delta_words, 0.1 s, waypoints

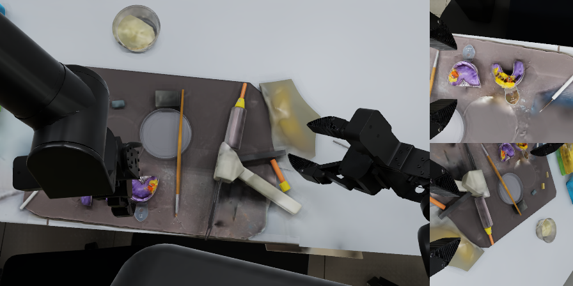R 157 754 139, -57 74 36, 54 1 84, 59. L -161 811 75, 0 100 -3, -8 3 100, 70. Camera 920, 0 98 18, 100 0 0

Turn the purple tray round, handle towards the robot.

R right 1 open 1 L right 1 up 16 near 1 tipaway 2 ccw 1 close 1
